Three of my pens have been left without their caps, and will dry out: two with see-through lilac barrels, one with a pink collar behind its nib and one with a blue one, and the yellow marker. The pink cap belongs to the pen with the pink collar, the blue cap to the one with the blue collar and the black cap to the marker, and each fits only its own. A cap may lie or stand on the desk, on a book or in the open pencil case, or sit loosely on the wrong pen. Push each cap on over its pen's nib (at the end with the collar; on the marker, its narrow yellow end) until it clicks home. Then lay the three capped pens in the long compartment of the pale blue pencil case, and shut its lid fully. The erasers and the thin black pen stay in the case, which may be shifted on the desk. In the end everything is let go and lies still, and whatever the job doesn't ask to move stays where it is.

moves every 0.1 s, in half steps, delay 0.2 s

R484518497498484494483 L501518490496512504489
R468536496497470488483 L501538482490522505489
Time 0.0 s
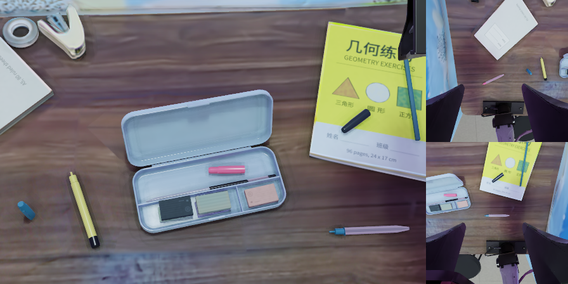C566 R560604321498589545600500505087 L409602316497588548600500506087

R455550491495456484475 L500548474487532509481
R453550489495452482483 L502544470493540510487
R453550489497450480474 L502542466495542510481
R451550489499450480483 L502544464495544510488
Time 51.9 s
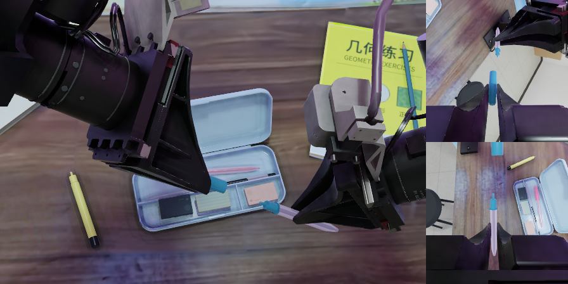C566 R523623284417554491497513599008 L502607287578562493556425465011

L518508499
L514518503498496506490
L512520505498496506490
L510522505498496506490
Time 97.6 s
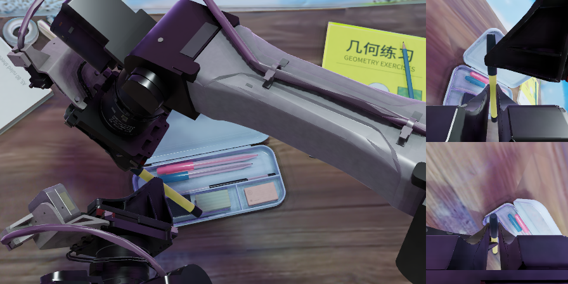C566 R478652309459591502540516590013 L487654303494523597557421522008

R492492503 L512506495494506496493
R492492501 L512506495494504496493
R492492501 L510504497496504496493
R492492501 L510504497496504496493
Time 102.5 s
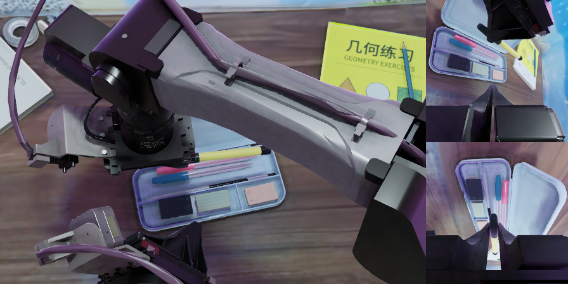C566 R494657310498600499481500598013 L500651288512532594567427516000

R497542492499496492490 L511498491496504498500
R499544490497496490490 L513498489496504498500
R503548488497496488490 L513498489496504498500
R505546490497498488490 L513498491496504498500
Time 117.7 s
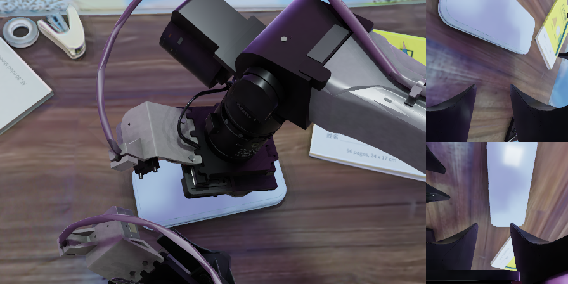C566 R510646302474596493478502598049 L505660279520563575566435538050

hold
hold
hold
hold
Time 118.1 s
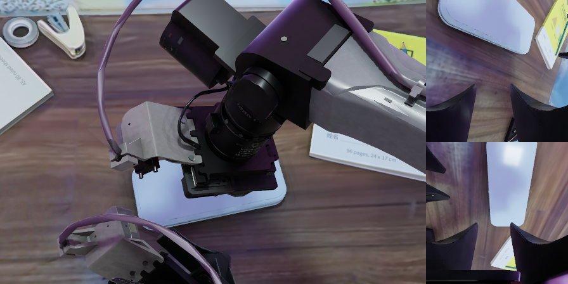C566 R510646302474596493478502598049 L505660279520563575566435538050

hold
hold
hold
hold
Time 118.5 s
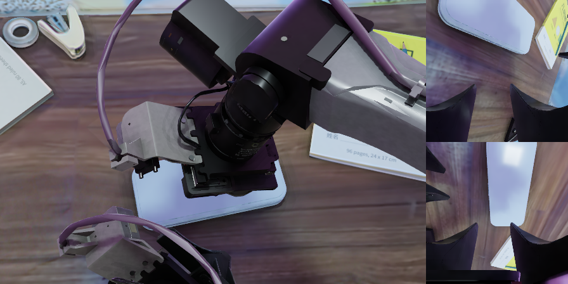C566 R510646302475596493479502598049 L505660279520563575566435538050

hold
hold
hold
hold
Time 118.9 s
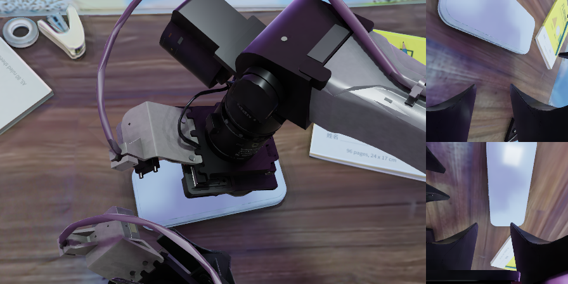C566 R510646302475596493479502598049 L505660279520563575566435538050

done
